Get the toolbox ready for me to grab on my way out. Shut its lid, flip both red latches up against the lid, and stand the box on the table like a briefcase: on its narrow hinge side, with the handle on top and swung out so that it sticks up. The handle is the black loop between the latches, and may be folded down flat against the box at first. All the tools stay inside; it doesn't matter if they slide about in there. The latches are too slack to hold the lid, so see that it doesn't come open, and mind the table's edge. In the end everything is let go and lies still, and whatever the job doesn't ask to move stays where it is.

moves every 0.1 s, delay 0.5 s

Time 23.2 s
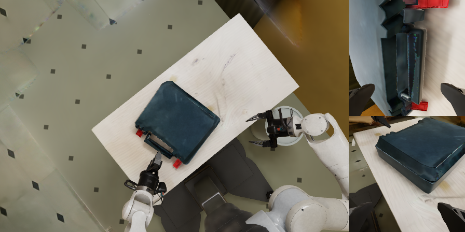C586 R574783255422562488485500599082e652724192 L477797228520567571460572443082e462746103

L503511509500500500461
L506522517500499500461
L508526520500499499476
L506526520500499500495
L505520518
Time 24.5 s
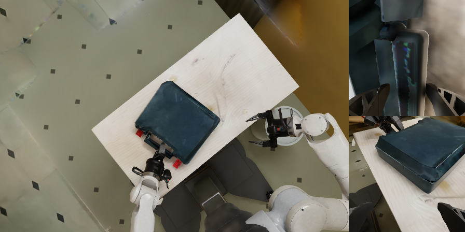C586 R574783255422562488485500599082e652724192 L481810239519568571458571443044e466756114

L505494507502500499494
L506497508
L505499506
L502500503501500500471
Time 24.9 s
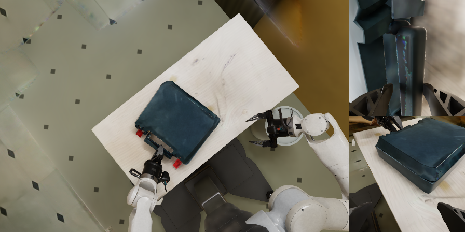C586 R574783255422562488485500599082e652724192 L480806237519570569458570442035e465755113

L501499501500500500471
L502498501501500499479
L502498502501500499479
L502498502501500500479
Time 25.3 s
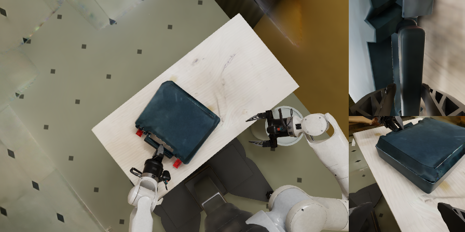C586 R574783255422562488485500599082e652724192 L481805239519569570458570443029e465755114

L501498501
L501498501
L501498501
L501498501
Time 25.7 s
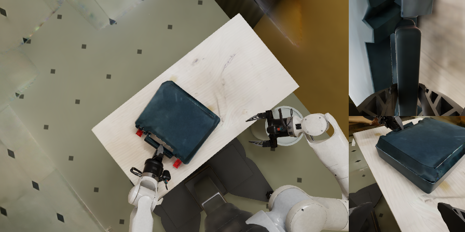C586 R574783255422562488485500599082e652724192 L481805239519569570458570443022e465755114

L501499501
hold
hold
hold
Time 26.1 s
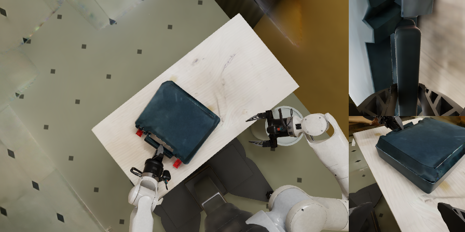C586 R574783255422562488485500599082e652724192 L481805239519568570458570443021e465755114

L497493495498500500490
L493486491497500501490
L486483487499500503490
L484483487
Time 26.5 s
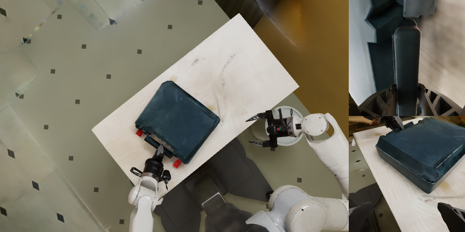C586 R574783255422562488485500599082e652724192 L481805239519568571458571443020e465755114

L485487487499500502490
L490491494
L491492496
L490492495
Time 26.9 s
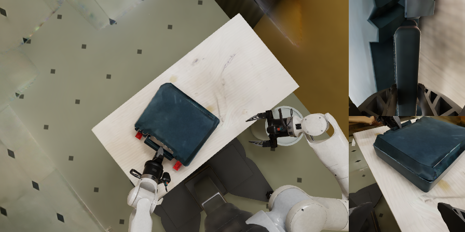C586 R574783255422562488485500599082e652724192 L480803236519570568458569441020e464754112

L490492494
L491492496500499502490
L492493497
L492493498
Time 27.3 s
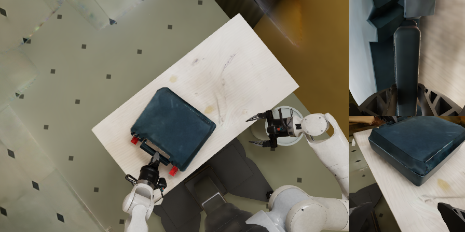C586 R574783255422562488485500599082e652724192 L477799231519572567457567440020e462749108

L492494498
L492494498
L492494498
L493494499
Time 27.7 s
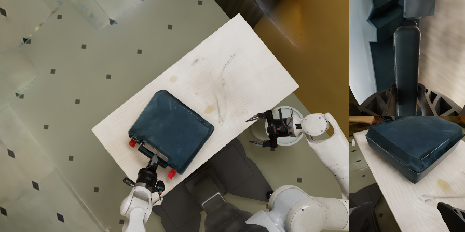C586 R574783255422562488485500599082e652724192 L475798229518572567456567439020e460747106

L495495501
L495495502
L495495502
L495495502
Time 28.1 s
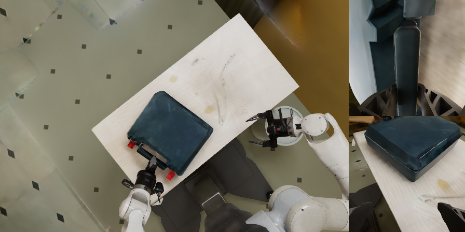C586 R574783255422562488485500599082e652724192 L474797227518573566456566439020e460745105

L495496502
L496497502
L497497502
L497498501
L498499501
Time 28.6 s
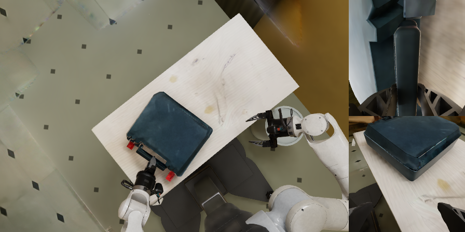C586 R574783255422562488485500599082e652724192 L473797227518573566456566439020e460744104

hold
hold
hold
L504483506497500502490
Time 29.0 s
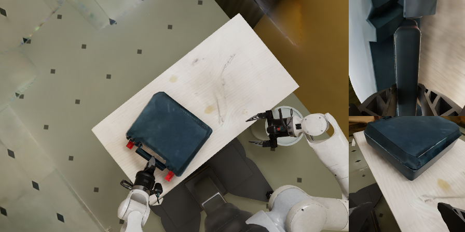C586 R574783255422562488485500599082e652724192 L473796227517572567456566439020e459744104

L508466511494501504490
L515456517495502505490
L518459519495502505490
L520461522495501504490
L521463523494501504490
